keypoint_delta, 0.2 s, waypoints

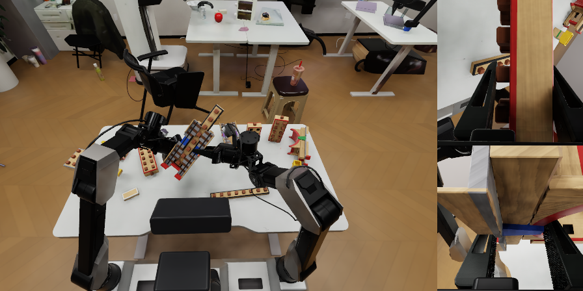R -65 535 412, -97 3 24, 21 61 76, 38. L -121 645 473, 71 68 19, 58 -71 39, 43. Camera 804, 1 78 63, 100 -1 0

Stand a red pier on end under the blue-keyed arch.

R500500500508523529492476471 L500498498474530483524469517
